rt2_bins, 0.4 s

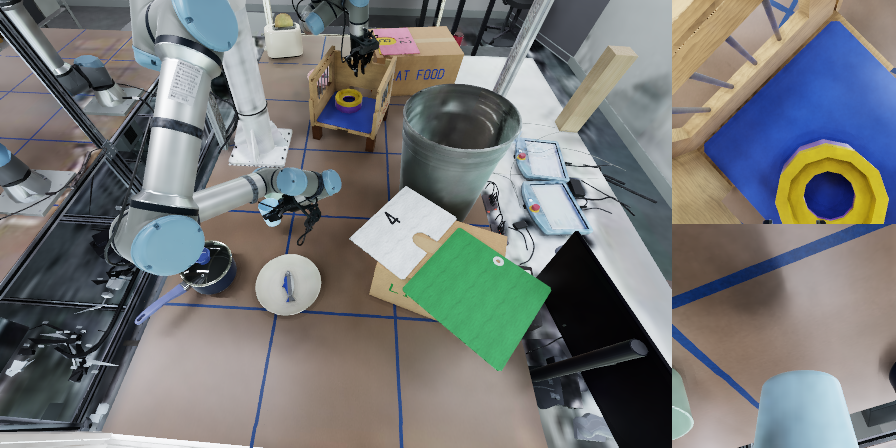R 136 -480 122, -77 10 -62, -28 -94 19, 68. L 449 211 274, 7 8 -99, -86 -50 -10, 30. Camera 413 -1126 991, -3 57 -82, 100 5 0

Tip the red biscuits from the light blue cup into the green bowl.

0 132 153 113 86 102 86 174 174 194 157 145 114 177 168
